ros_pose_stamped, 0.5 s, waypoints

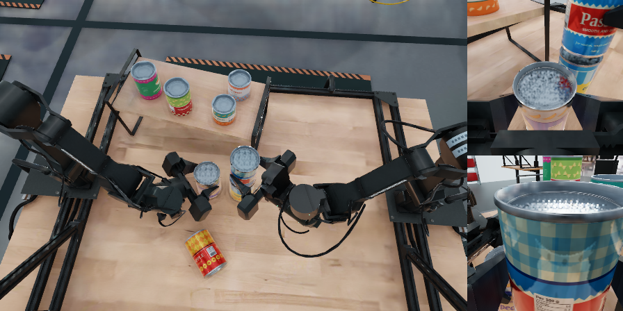R 8 6 163, 60 79 -15, 80 -60 0, 67. L 10 97 78, 54 -70 -47, -79 -61 1, 67. Camera -283 20 810, 45 2 -89, 7 -100 2
right_pose: {position: {x: 0.0082, y: 0.0062, z: 0.1628}, orientation: {x: -0.678, y: -0.336, z: -0.585, w: 0.292}}
right_gripper: {position: 0.0670}
left_pose: {position: {x: 0.0098, y: 0.0975, z: 0.0782}, orientation: {x: 0.772, y: -0.375, z: 0.459, w: 0.231}}
left_gripper: {position: 0.0669}

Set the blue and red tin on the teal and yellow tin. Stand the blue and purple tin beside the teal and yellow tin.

right_pose: {position: {x: 0.0085, y: 0.0065, z: 0.1511}, orientation: {x: -0.674, y: -0.341, z: -0.586, w: 0.293}}
right_gripper: {position: 0.0565}
left_pose: {position: {x: 0.0104, y: 0.0971, z: 0.0671}, orientation: {x: 0.771, y: -0.373, z: 0.462, w: 0.230}}
left_gripper: {position: 0.0558}
